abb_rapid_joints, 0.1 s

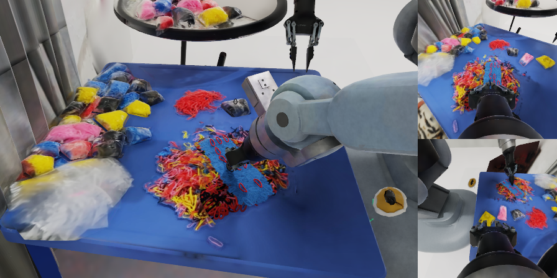R joints -20 15 -55 115 23 -11 -32, 246 -150 85, 0 57 -82, 100 0 0, 29. L joints 28 -31 42 -98 -42 25 13, 408 150 25, 30 -49 -82, -85 -53 0, 7. Camera 420 707 558, 4 -77 -64, -100 -6 1
T_ROB_R: MoveAbsJ [-20.3,14.7,-55.0,114.9,22.7,-11.3,-32.0], vmax, fine, tool0;
T_ROB_R: g_MoveTo 28.7;
T_ROB_L: MoveAbsJ [28.0,-30.8,41.8,-98.2,-42.0,25.0,13.1], vmax, fine, tool0;
T_ROB_L: g_MoveTo 6.7;

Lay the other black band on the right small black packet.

T_ROB_R: g_MoveTo 30.1;
T_ROB_L: MoveAbsJ [25.4,-31.8,42.1,-100.5,-40.1,28.1,15.7], vmax, fine, tool0;
T_ROB_L: g_MoveTo 1.1;
